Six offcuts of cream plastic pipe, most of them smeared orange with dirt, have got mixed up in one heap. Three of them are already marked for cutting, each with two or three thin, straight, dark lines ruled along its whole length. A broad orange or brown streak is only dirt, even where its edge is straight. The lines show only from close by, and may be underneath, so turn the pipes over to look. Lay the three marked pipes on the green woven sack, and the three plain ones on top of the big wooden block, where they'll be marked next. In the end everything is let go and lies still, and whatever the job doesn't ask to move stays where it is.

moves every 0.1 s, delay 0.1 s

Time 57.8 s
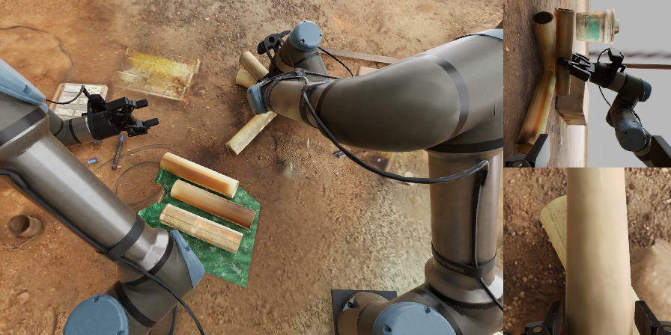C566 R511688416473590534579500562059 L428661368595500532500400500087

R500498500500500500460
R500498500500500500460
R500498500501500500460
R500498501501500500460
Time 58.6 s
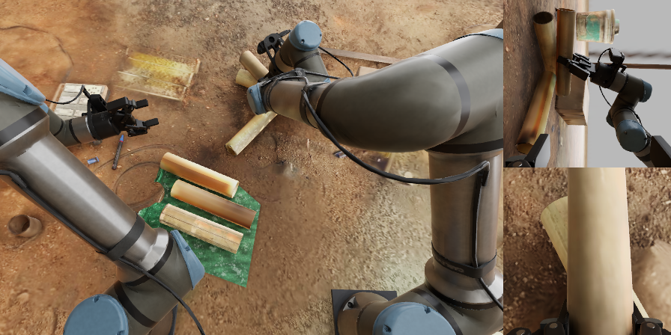C566 R511687416473590535579500562048 L428661368595500532500400500087

R501489500
R502478499
R514467496500504500490
R525464494500507501490
R545465488499512500490
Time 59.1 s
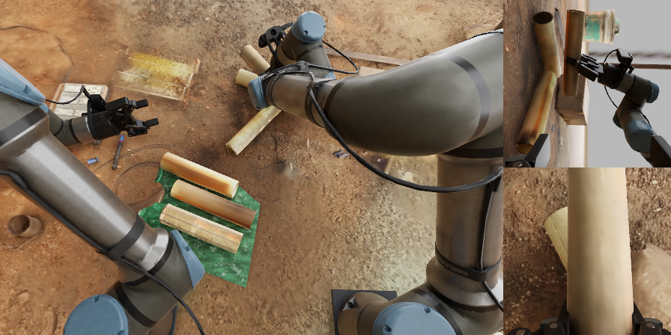C566 R514679415474590536580500560048 L428661368595500532500400500087

R556467485499515500490
R568471482499519500490
R571473481500520500490
R575478480499520500490
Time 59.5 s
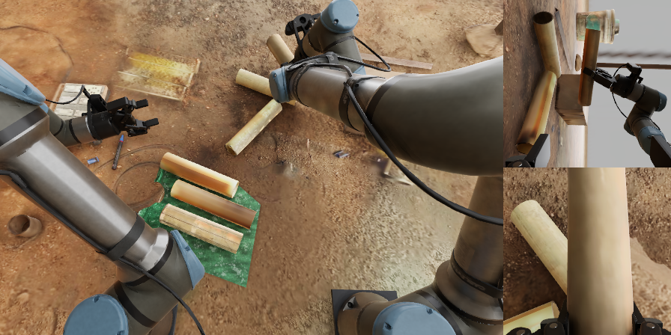C566 R534667410481590539590501543048 L428661368595500532500400500087

R575480479499520500490
R577484479499520500490
R576485479500520500490
R578487479500520500490
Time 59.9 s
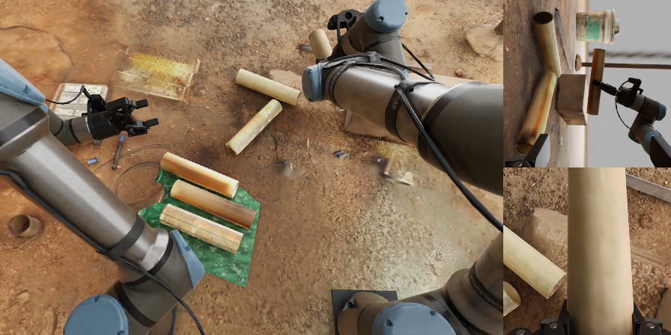C566 R562659403491590542598501519048 L428661368595500532500400500087

R577487479499521500490
R578488478499521500490
R577488478499521500490
R578489478500520500490
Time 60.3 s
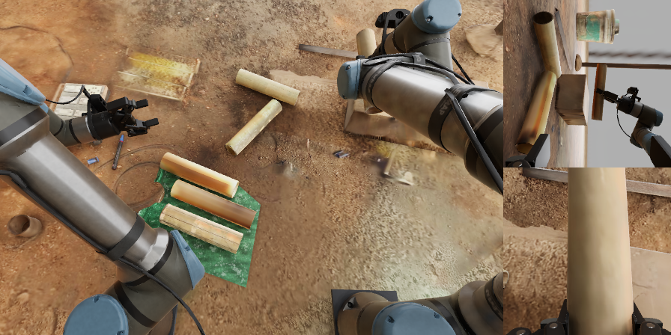C566 R590654395502590543600501493048 L428661368595500532500400500087

R577489478499520500490
R578493478499520500490
R578495478499520500490
R578499479500520500490
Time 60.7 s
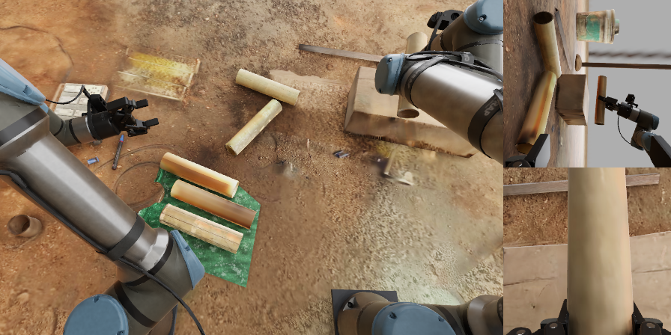C566 R618651387513591540595501468048 L428661368595500532500400500087

R576502479500520500490
R566511482499518500490
R557517484499515500490
R537524490499510500490
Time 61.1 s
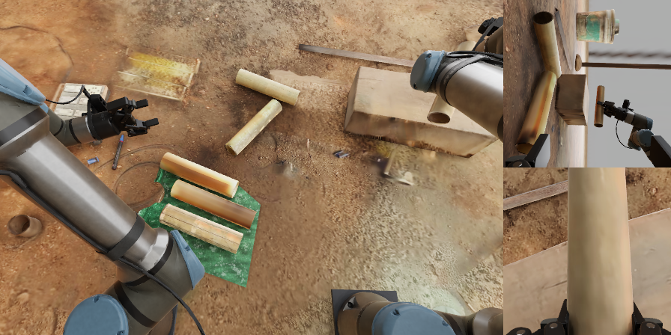C566 R644652380522591536584501446048 L428661368595500532500400500087

R525525493500506500490
R509523498
R505520497
R500513499
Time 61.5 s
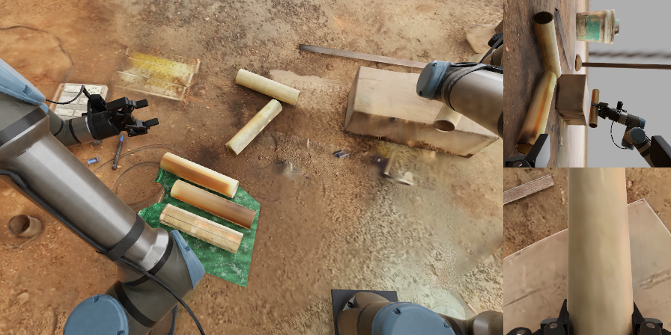C566 R653660378525591534580501440048 L428661368595500532500400500087

R500509499
R500505500499500500520
R500505499499500500520
R500503499500500500520
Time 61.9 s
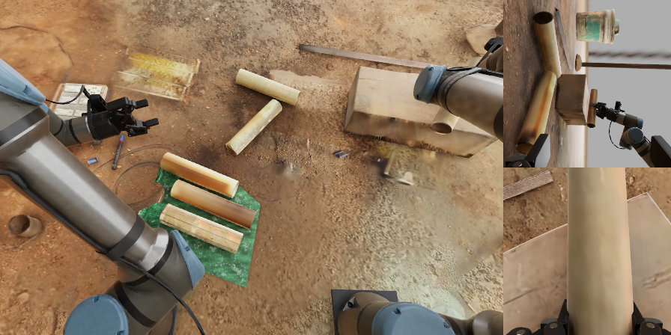C566 R653662378525591534580500440050 L428661368595500532500400500087

R500502500500500500516
R500502500
R500502500
R500502499
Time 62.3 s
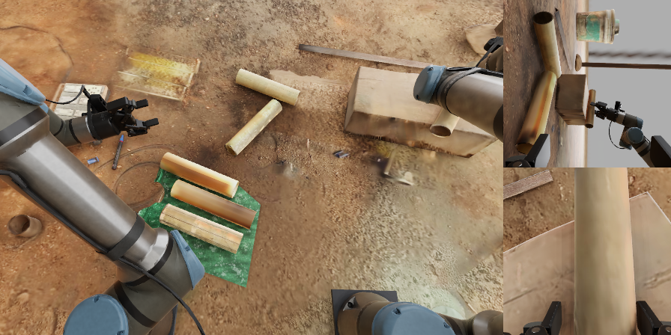C566 R653662378525591534580500440068 L428661368595500532500400500087

hold
hold
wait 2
R497489498
R494478496
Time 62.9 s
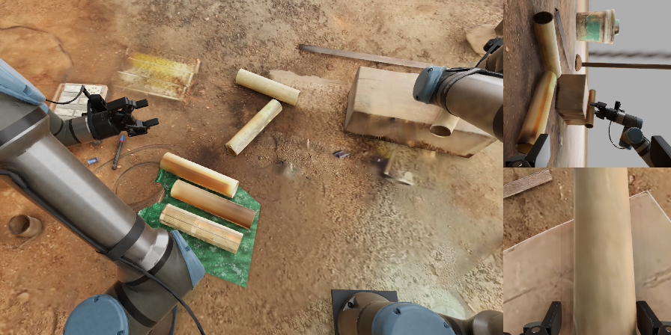C566 R653662378525591533580500440068 L428661368595500532500400500087

R481469495
R470469495
R450477496499501501500
R438485496
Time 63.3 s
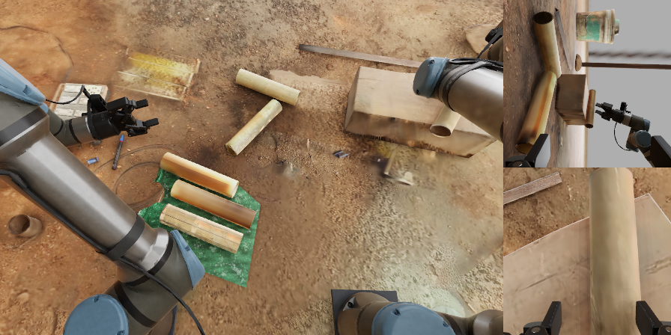C566 R643652376524591533580500440068 L428661368595500532500400500087

R425494497
R422498497499501500500
R420504497
R421507498499501501500
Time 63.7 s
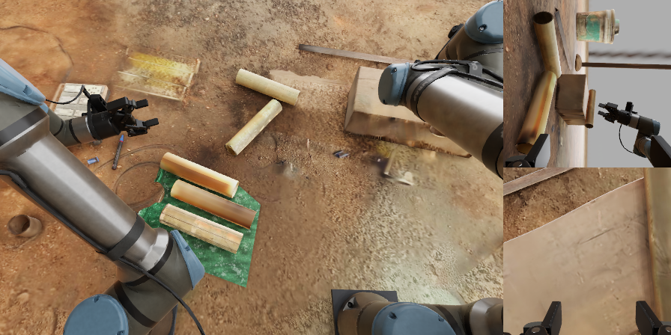C566 R615651375524592531579499439068 L428661368595500532500400500087

R422512497499501502500
R422514498
R422516497
R421516497499501501500
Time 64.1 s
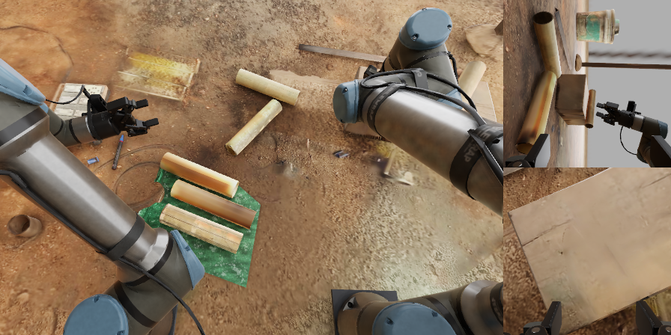C566 R590656374523593530579500438068 L428661368595500532500400500087

R422517497
R422518497498502501500
R422518498499501501513
R422519498499501501513
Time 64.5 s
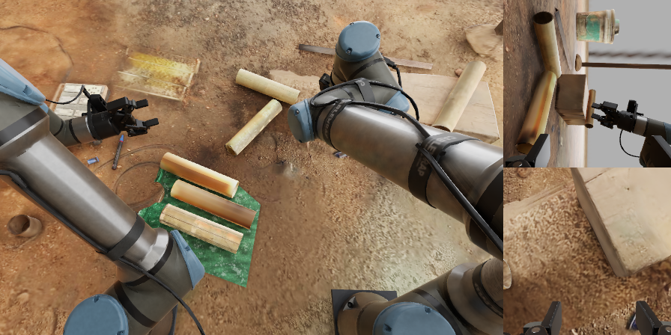C566 R561662373523593528578500437068 L428661368595500532500400500087

R422520498499501501513
R422520499
R423521499499501501500
R423522500499501501500
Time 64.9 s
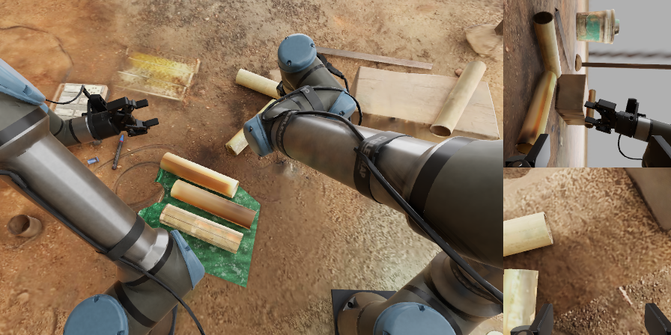C566 R533670372522594527577500436081 L428661368595500532500400500087

R425521499
R427520499498501501500
R438517499
R448515500
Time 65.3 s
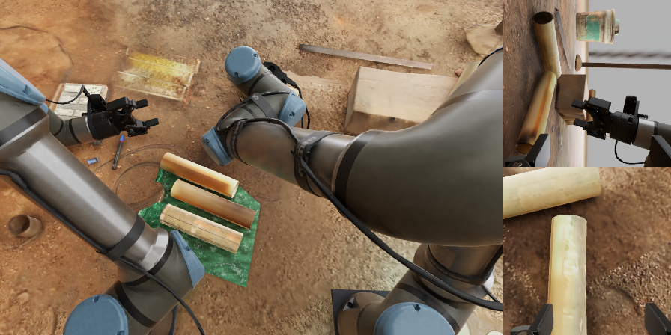C566 R506677372521594525576500436081 L428661368595500532500400500087

R471508500
R488503500
hold
hold
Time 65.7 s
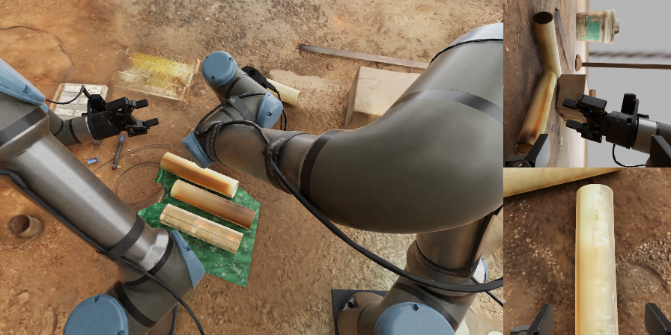C566 R496680372521595524576500435081 L428661368595500532500400500087

R502509503
R504520505
R507531508
R508534508
R508533508
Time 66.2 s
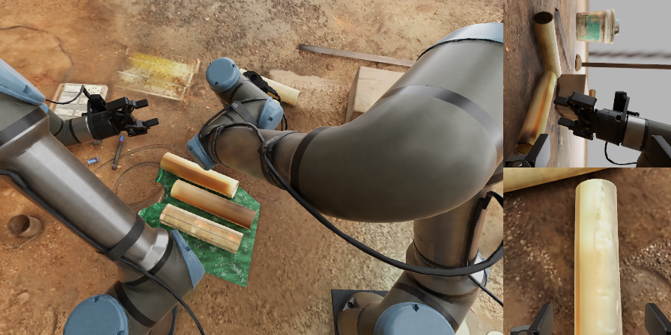C566 R497688374521595525576500435081 L428661368595500532500400500087

R507530507
R506524505
R505519504
R503512503
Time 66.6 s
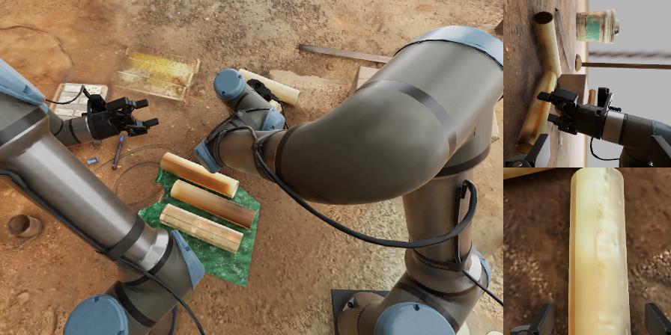C566 R500698376521595525576500435081 L428661368595500532500400500087

R502508502
R500502501500501500460
R499499500500501500460
R499498500500500500460
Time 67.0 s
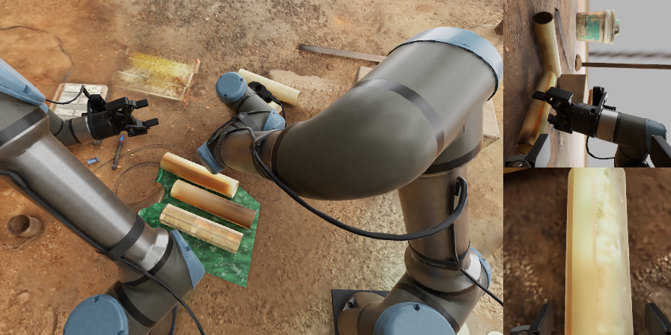C566 R501700377521595524576500435066 L428661368595500532500400500087

R499498500500500501460
R499498501500500501460
R500499500500500500460
R500499501500500500460
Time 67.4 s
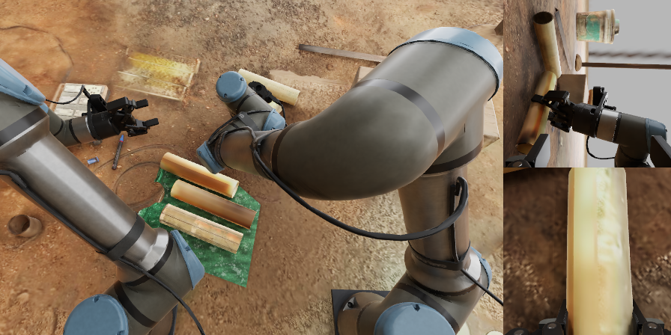C566 R500700377521595524576500435050 L428661368595500532500400500087

R500499501500500500460
hold
hold
hold
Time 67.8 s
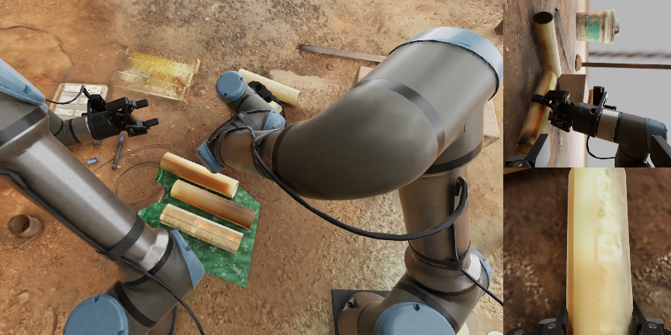C566 R500700377521595524576500435050 L428661368595500532500400500087

R500488500
R500477500
R504464500
R509459500
R524456501501499500490
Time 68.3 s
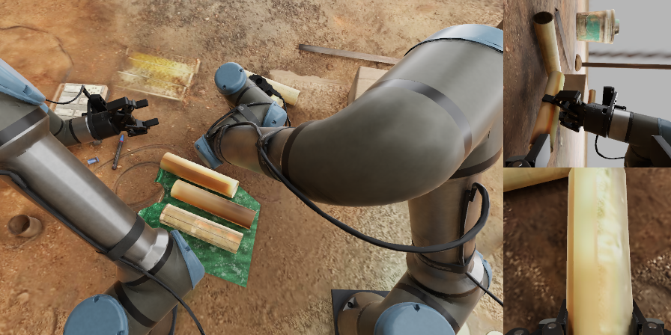C566 R501691377521595524576500435050 L428661368595500532500400500087

R536458501
R554462501501499499490
R562464501
R569466501501499498490
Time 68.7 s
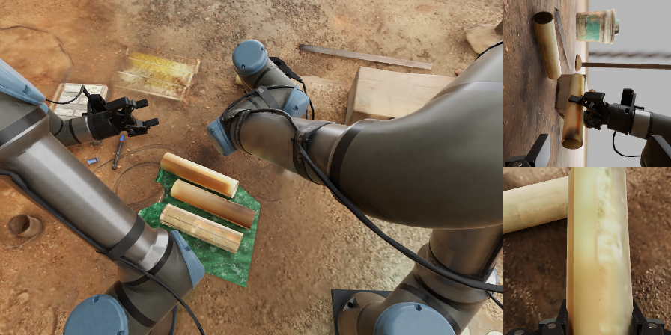C566 R515676378521594525576500435050 L428661368595500532500400500087

R570466502
R571469502502498498490
R572472502
R573479503
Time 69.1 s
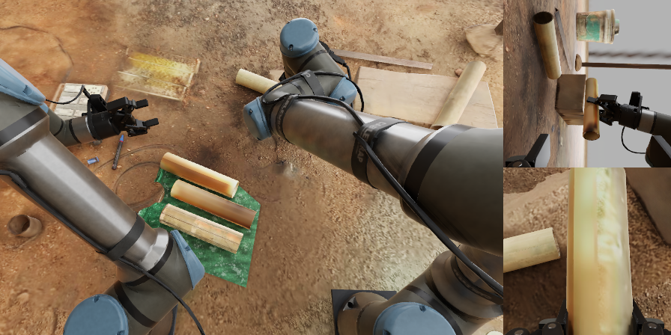C566 R541664379522594527577500437050 L428661368595500532500400500087

R575482504501499499490
R576487505
R577487504502498499490
R577489505
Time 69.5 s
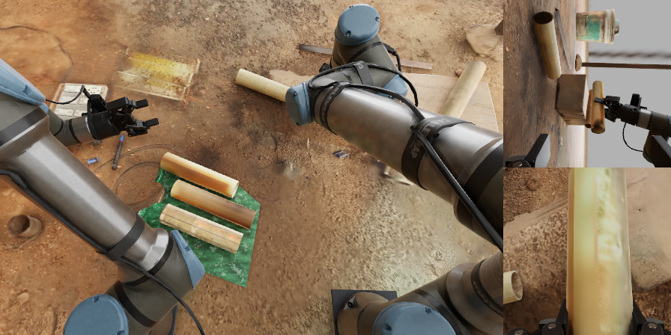C566 R568657380523593529578500438050 L428661368595500532500400500087

R577489505501499499490
R577492505501499499490
R577494505
R576498504501499499490
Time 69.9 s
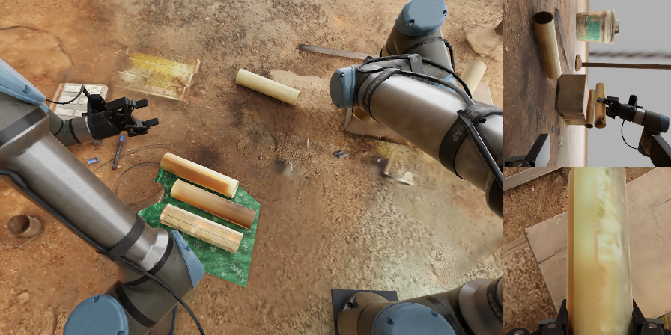C566 R597653382523592531579500439050 L428661368595500532500400500087

R575499504501499499490
R565508503
R555514503501499499490
R535522502
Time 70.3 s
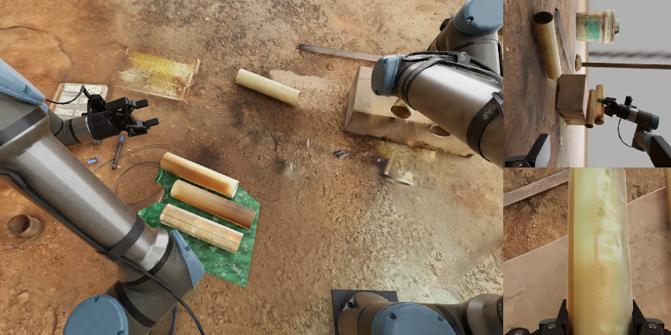C566 R622653383524591533580501440050 L428661368595500532500400500087

R523524502
R508523501
R503520500
R499513499
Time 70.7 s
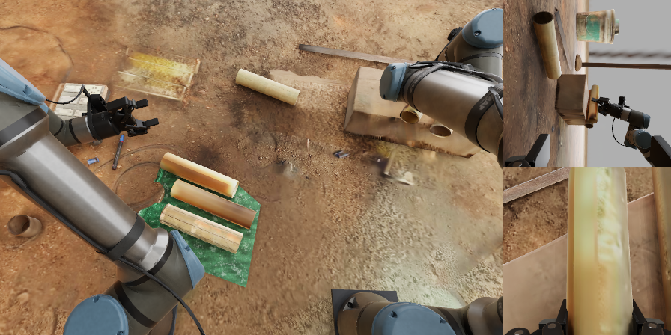C566 R630661384525591533580500440050 L428661368595500532500400500087

R499508499
R500505499500499500520
R500504500500499500520
R500504500500500500520
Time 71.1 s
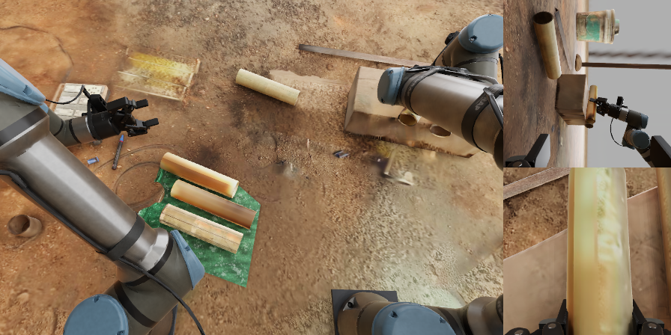C566 R630663384524591534580501440054 L428661368595500532500400500087

R499503499499500500516
R500503499
R499503499
R500501501
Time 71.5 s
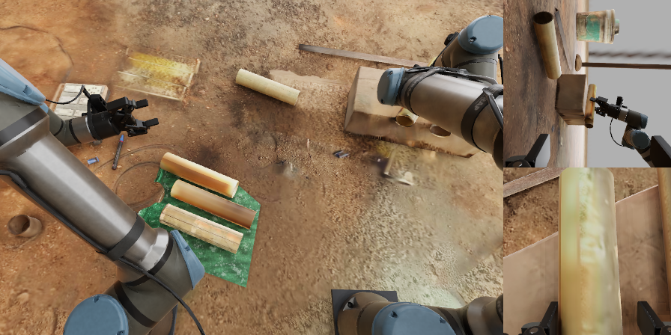C566 R630663384524591533580500440070 L428661368595500532500400500087

R500501501
hold
hold
hold
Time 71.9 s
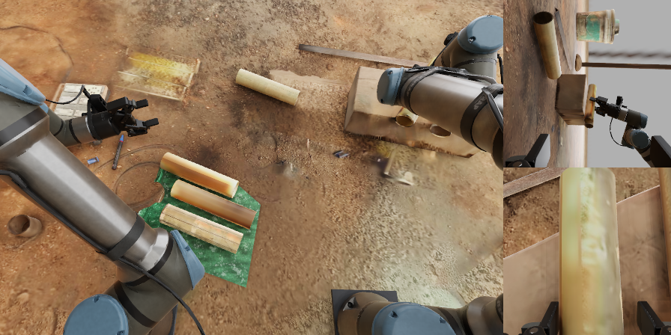C566 R630663384524591533580500440070 L428661368595500532500400500087

hold
R497489498
R495478496
R484467499501495500500
R476465503501491500500
R458471511500482500500
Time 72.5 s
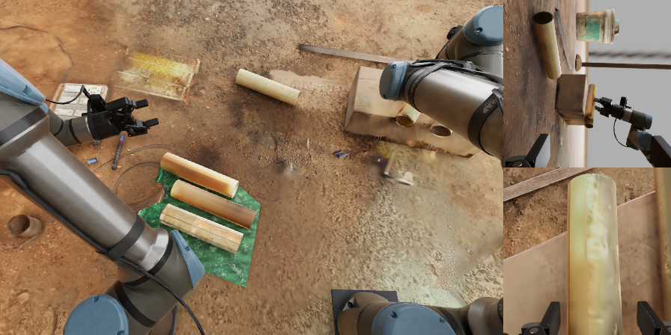C566 R627656383523591534582500443070 L428661368595500532500400500087

R447479517500477500500
R436493525500471500500
R433500528501469500500
R432508531500468500500
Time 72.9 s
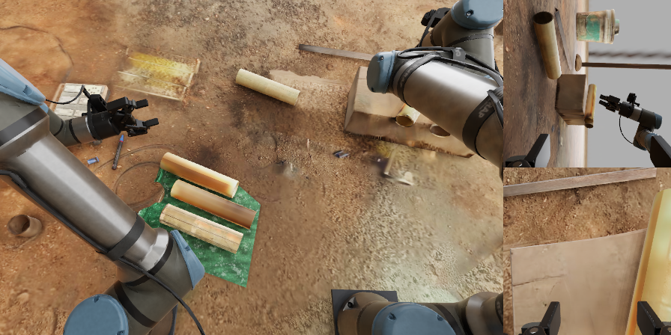C566 R604651391510591539597500475070 L428661368595500532500400500087

R431512531500468500500
R432515532500468500500
R431515531500468500500
R432516530500468500500
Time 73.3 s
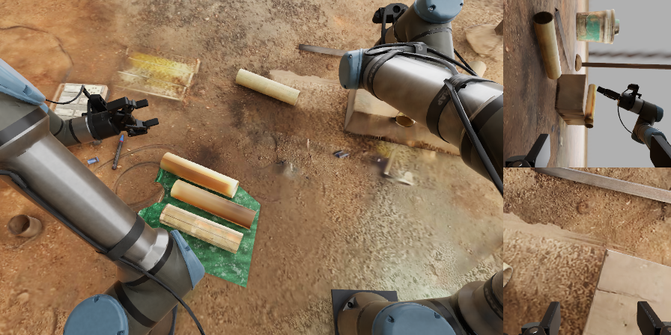C566 R579656402494591540599500516070 L428661368595500532500400500087

R432517529500469499500
R432521525500468500514
R432523521500468500514
R432528516500468500514
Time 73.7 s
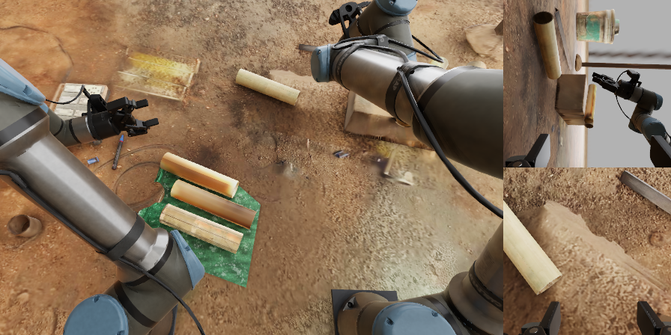C566 R558662411480592535587500549075 L428661368595500532500400500087

R432530513500468499500
R434532510500469500500
R436531509499470500500
R446526508500475500500
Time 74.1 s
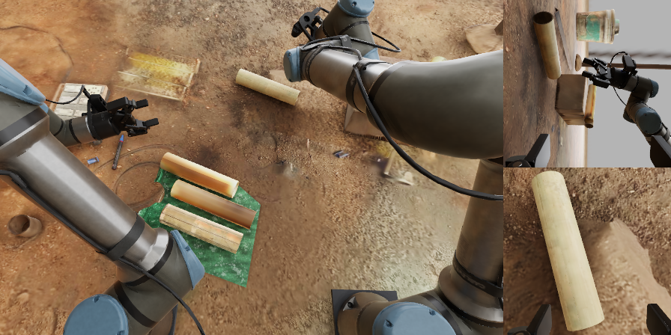C566 R533673415468592524561500579084 L428661368595500532500400500087

R454522507500479500500
R475512504500488500500
R489505502500495500500
hold
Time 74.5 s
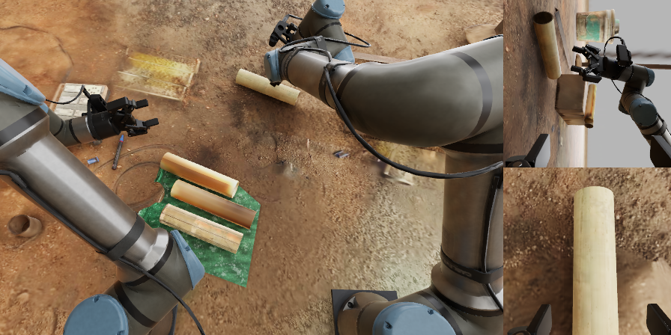C566 R519680417464592516541500591084 L428661368595500532500400500087

hold
hold
hold
R496509502
R492518503
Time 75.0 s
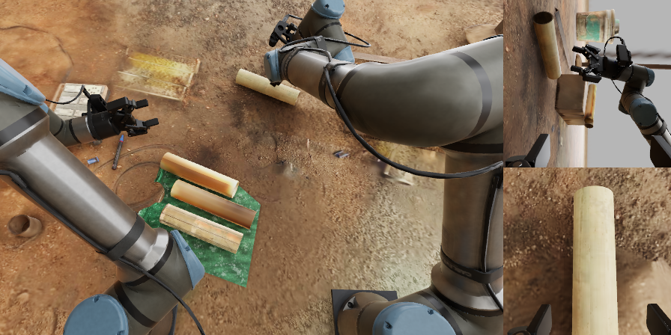C566 R519680417464592516541500591084 L428661368595500532500400500087

R489529504
R488532505
R488532506
R488529506
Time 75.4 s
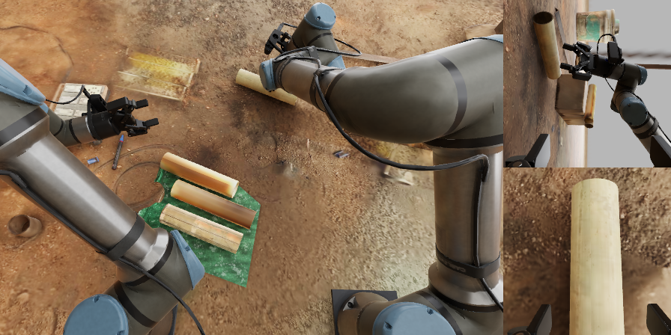C566 R515690419464592517541500591084 L428661368595500532500400500087

R491523504
R493519503
R496512502
R497508502
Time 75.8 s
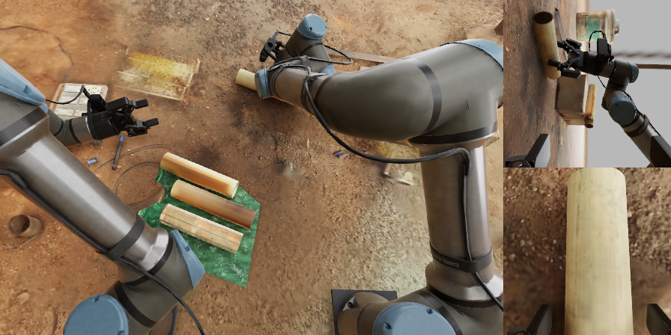C566 R512698420464592517541500591084 L428661368595500532500400500087

R498503501500501500460
R499500501500501500460
R500499500500500500460
R500499500500500500460
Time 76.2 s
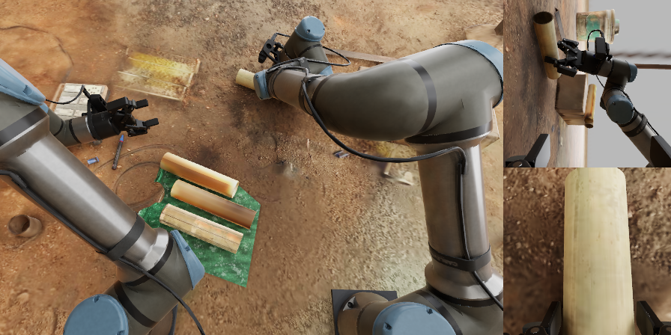C566 R511699421464592517542500591063 L428661368595500532500400500087

R500499500500500500460
R500500500500500500460
R500500500500500500460
R501489500
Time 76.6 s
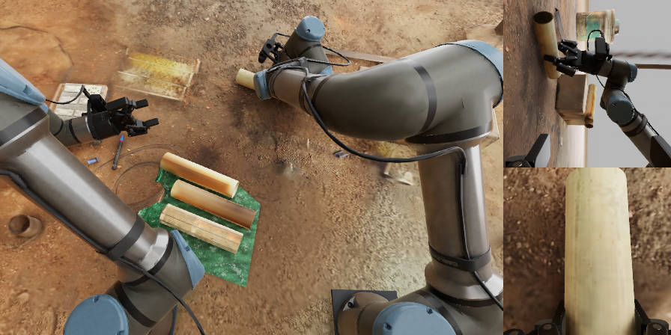C566 R511699421464592517542500591055 L428661368595500532500400500087

R502478500
R510465497500506500490
R519460495500511501490
R534457490500520501490
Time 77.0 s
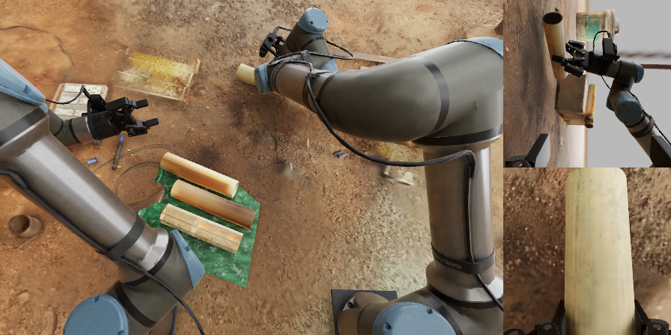C566 R513691420465592518545500589055 L428661368595500532500400500087

R544457487501525500490
R555459483501532500490
R559461482501534500490
R563466481500535501490
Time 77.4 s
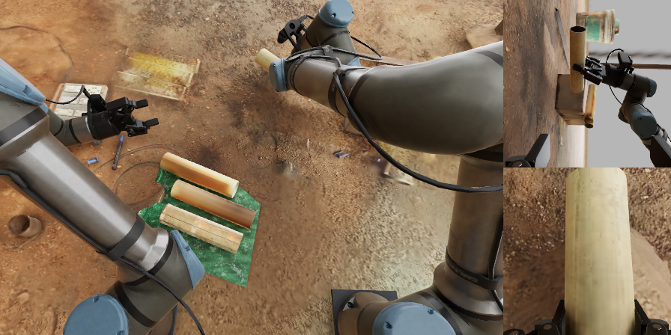C566 R530676415472592529572500570055 L428661368595500532500400500087

R564469481500535500490
R566473480500535500490
R567474479501535500490
R567475479501534500490
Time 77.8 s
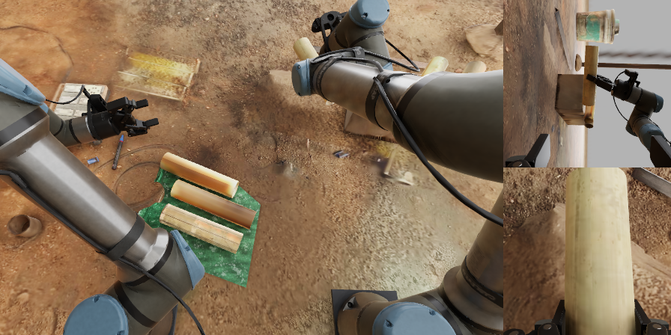C566 R553665407487592538595500532055 L428661368595500532500400500087

R567474479501535500490
R567477479500535500490
R568480478500535500490
R569487477500534500490
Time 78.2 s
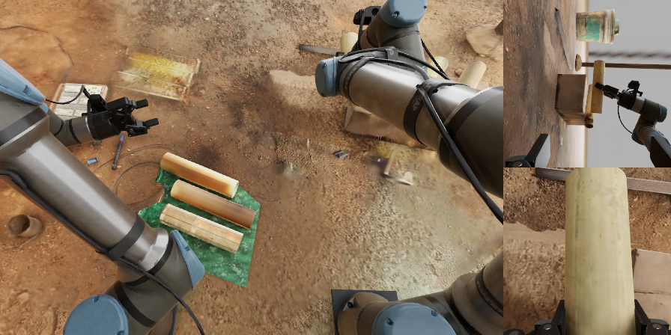C566 R581655399508591540598500482055 L428661368595500532500400500087

R569491477500534500490
R559502480500529500490
R549509484500524500490
R531518489500515500490
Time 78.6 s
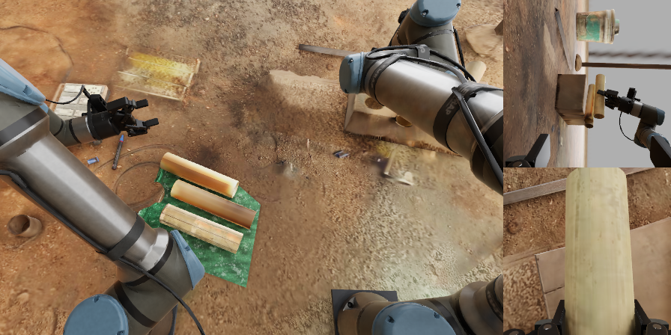C566 R601654392521591535587500450055 L428661368595500532500400500087

R520523494500510500490
R507522497500504500490
R503518499
R500511499
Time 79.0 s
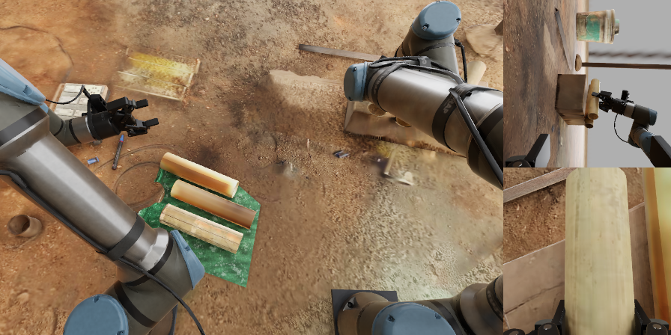C566 R607661390525591533580500440055 L428661368595500532500400500087

R500507500
R500503500500500500520
R500503500500500500520
R500502500500500500520
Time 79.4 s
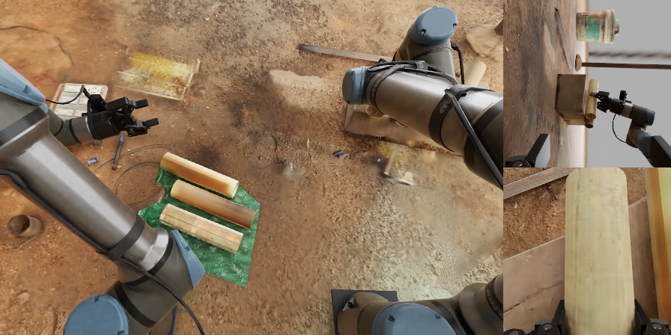C566 R607663390525591533580500440057 L428661368595500532500400500087

R500502500500500500516
hold
hold
hold
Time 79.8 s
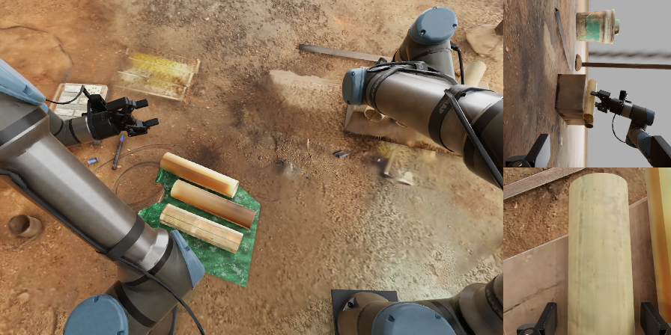C566 R607663390525591533580500440075 L428661368595500532500400500087

hold
hold
R499490498
R498479496
R495462494500500500512
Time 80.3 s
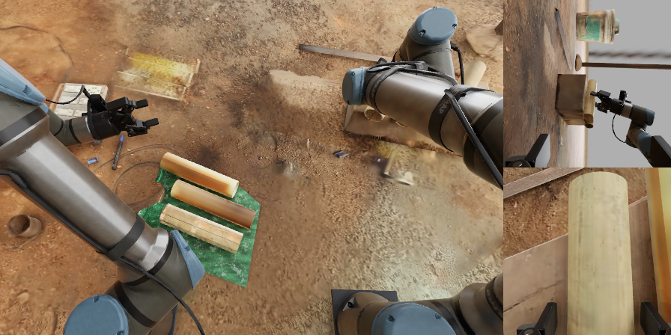C566 R607662389525591533580500440075 L428661368595500532500400500087

R494453493500500500512
R493445492501500500512
R493443491
R493447492
